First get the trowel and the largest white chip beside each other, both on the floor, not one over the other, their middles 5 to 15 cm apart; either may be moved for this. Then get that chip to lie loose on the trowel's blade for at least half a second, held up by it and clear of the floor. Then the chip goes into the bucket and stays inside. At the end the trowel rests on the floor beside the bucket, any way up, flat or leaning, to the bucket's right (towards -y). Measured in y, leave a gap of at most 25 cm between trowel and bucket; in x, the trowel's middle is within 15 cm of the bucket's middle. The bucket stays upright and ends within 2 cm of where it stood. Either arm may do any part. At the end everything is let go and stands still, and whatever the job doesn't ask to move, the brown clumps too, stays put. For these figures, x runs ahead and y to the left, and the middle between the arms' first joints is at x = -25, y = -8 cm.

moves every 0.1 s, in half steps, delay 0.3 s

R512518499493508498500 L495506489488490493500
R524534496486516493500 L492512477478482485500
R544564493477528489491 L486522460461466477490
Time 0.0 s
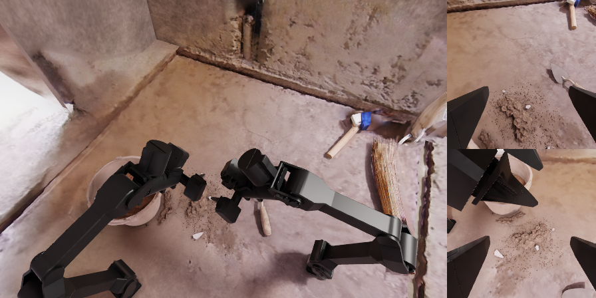C556 R492668332433564537548499588086 L473670346549563561579498439086

R558582492471538484491 L481528449452454473490
R564590490469542485492 L480530443448448472492
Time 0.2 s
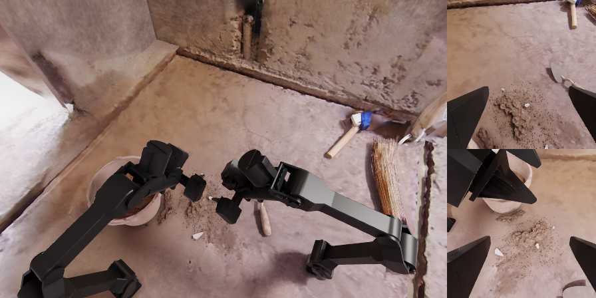C556 R494671331435566537550501586086 L473671345548564559581493442086

R564586490473542484500 L480530445450448473495
R564590490475544483491 L478530444451444475489
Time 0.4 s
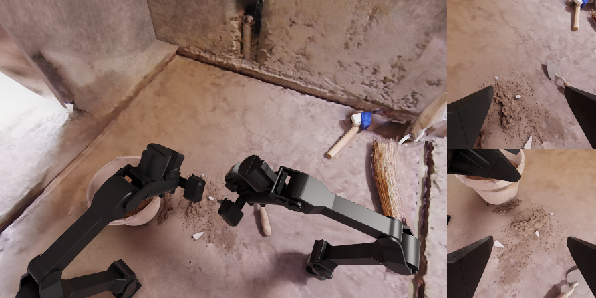C556 R499678331442572538559505580077 L471673340547569556586478454075

R567592490475548483500 L479532441449440476500
R566592490477546483492 L477532440450438479489
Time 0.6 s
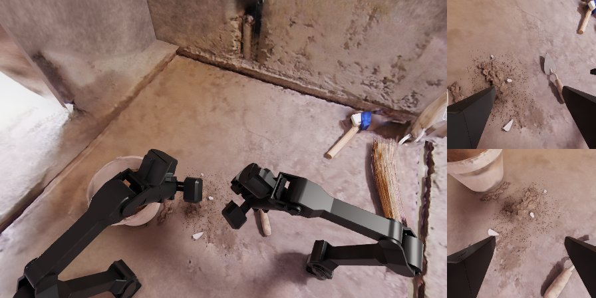C556 R505687330452579539571509570072 L469676334544574551590463477068

R562586491482544484500 L477532440450436481500
R562586491484544483491 L479532441455436484490
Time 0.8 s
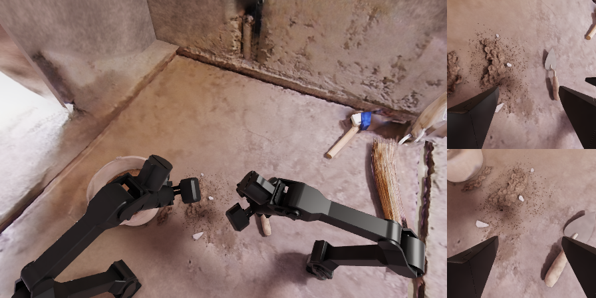C556 R510693329461583539579509560068 L468678330542578547589455495064

R565588488486546483500 L480530445457438486500
R551570491490538486495 L478530446458438490489
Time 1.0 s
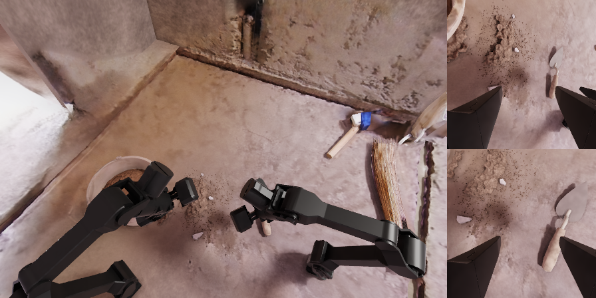C556 R519705328475589537590508542060 L465682322537584540582450529053

R538550495493528489500 L478530444459434492500
R518524498497512495500 L483524455468446496493
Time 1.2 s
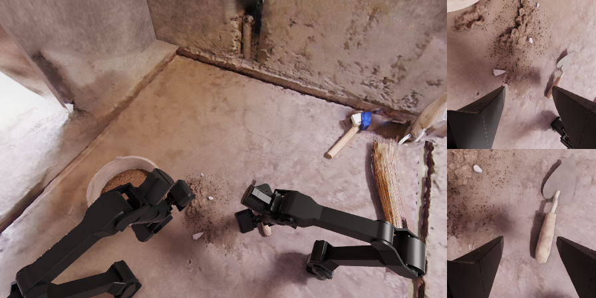C556 R525713327486592536596504527054 L463685317533588534570453554046

R506508499 L487518466477460498500
L494508483487480499500
